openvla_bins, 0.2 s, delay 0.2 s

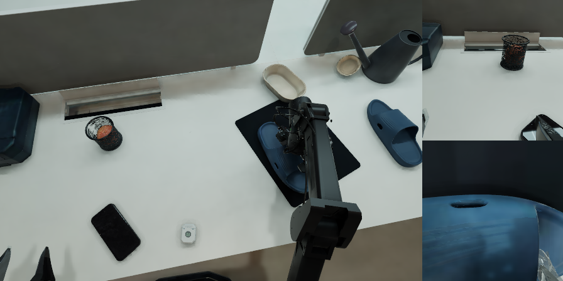R 270 60 744, 20 49 85, 39 75 -53, 76. L -439 269 542, -3 -84 54, 100 -5 -1, 87. Camera 761, 0 -42 -91

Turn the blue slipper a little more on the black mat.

128 128 128 128 128 127 105 128 128 128 128 128 128 254
